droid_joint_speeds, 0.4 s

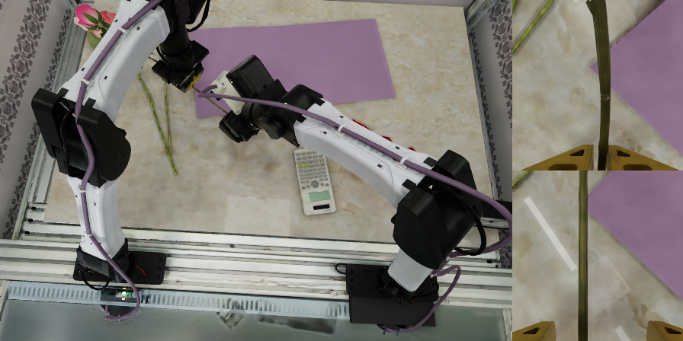R joints 46 110 87 -33 -4 -7, 330 61 134, 33 44 -83, 81 -59 1, 45. L joints -18 125 122 -87 1 -74, 399 172 151, 0 0 -100, 83 -56 0, 5. Camera 10 5 796, 29 1 -96, 6 -100 1

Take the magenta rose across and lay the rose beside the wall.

[0.00, 0.00, 0.01, 0.00, 0.00, 0.01, 0.52, 0.00, 0.00, 0.01, 0.00, 0.00, 0.00, 1.00]
